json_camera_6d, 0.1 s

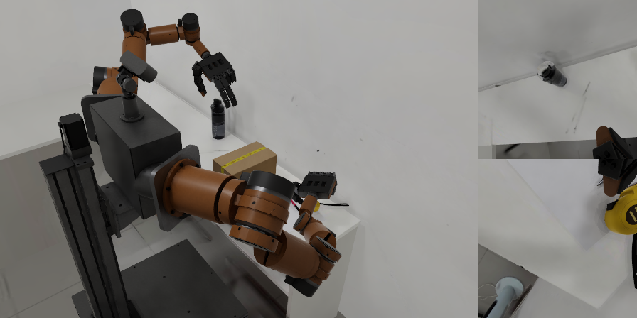R 328 177 1722, 7 75 66, -85 39 -35, 110, tips -94 -60 160, -148 -175 145, -125 -197 142, -37 -90 43, -19 -109 35. L -119 -313 1903, -11 69 72, 93 33 -18, 151, tips -93 48 166, -183 207 115, -159 231 112, -37 90 42, -19 109 35. Camera 1190, 0 -83 -56
{"right": {"position": [0.328, 0.177, 1.722], "rotation": [0.516, 0.541, -0.664, -0.854, 0.389, -0.346], "gripper": 0.110, "thumb": [-0.094, -0.060, 0.160], "index": [-0.148, -0.175, 0.145], "middle": [-0.125, -0.197, 0.142], "ring": [-0.037, -0.090, 0.043], "little": [-0.019, -0.109, 0.035]}, "left": {"position": [-0.119, -0.313, 1.903], "rotation": [0.360, -0.649, 0.670, 0.927, 0.330, -0.178], "gripper": 0.151, "thumb": [-0.093, 0.048, 0.166], "index": [-0.183, 0.207, 0.115], "middle": [-0.159, 0.231, 0.112], "ring": [-0.037, 0.090, 0.042], "little": [-0.019, 0.109, 0.035]}}

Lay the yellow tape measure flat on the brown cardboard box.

{"right": {"position": [0.336, 0.182, 1.731], "rotation": [0.500, 0.485, -0.718, -0.866, 0.287, -0.409], "gripper": 0.105, "thumb": [-0.094, -0.060, 0.160], "index": [-0.144, -0.171, 0.147], "middle": [-0.120, -0.193, 0.145], "ring": [-0.037, -0.090, 0.043], "little": [-0.019, -0.109, 0.034]}, "left": {"position": [-0.119, -0.313, 1.903], "rotation": [0.361, -0.650, 0.669, 0.927, 0.331, -0.179], "gripper": 0.150, "thumb": [-0.092, 0.048, 0.166], "index": [-0.183, 0.207, 0.114], "middle": [-0.159, 0.231, 0.112], "ring": [-0.037, 0.091, 0.042], "little": [-0.018, 0.109, 0.036]}}
